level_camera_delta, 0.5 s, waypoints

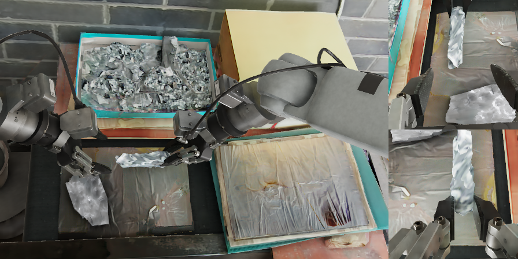R 67 815 429, -57 82 -6, -9 1 100, 21. L -45 770 405, 60 79 17, 22 4 -97, 64. Camera 866, 13 84 52, 99 -15 0

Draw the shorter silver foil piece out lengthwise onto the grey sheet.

R500499500500500500479 L498511513494512505499
